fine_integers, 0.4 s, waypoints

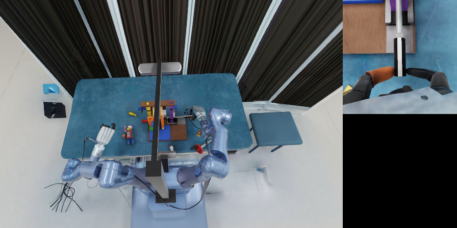R 458 -195 73, -2 49 -87, 100 -1 -3, 18, tips 4 103 106, -8 120 133, -13 79 74, -29 85 66, -47 88 59. L 341 352 198, 76 0 -65, 52 -60 61, 30, tips -2 101 114, 14 130 135, 23 76 91, 36 82 75, 55 87 71. Camera -157 -29 1265, 47 -2 -88, -5 -100 -1
45794,-19529,7328,-19337,-19099,-4855,1778,351,10304,10631,-807,12026,13287,-1284,7860,7384,-2896,8457,6594,-4660,8759,5892,34115,35178,19834,22885,11440,10600,3006,-198,10112,11375,1448,12994,13456,2279,7567,9136,3640,8157,7547,5477,8737,7136

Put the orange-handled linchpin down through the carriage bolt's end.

45784,-18239,7365,-19326,-19067,-4909,0,347,10283,10692,-801,11942,13256,-1284,7860,7384,-2891,8461,6575,-4657,8762,5883,34102,35195,19832,22886,11423,10639,3712,-216,10166,11286,1449,12876,13432,2279,7567,9136,3643,8159,7554,5476,8736,7136
